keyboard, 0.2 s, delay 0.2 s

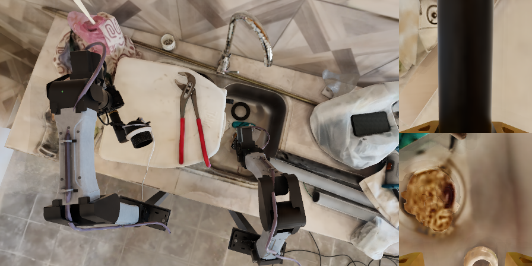R 204 969 72, 16 95 26, 89 -2 -45, 46. L -288 647 179, -20 96 18, 90 10 43, 27. Camera 858, 0 99 13, 100 0 0

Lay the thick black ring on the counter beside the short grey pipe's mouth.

R> d3 f1 w32 k1 e2 L> x27
